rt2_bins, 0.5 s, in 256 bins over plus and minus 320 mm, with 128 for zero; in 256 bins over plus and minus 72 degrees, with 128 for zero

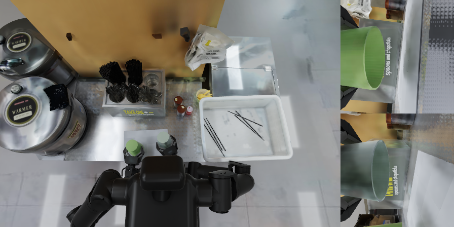R 279 17 148, 86 46 -20, -48 88 -2, 88. L 240 207 100, 99 -6 -12, 4 99 -10, 91. Camera 69 -36 1334, 30 1 -95, 1 -100 -1

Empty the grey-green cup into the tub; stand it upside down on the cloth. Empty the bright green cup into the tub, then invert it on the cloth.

0 125 132 119 131 122 115 101 128 130 124 132 124 124 102
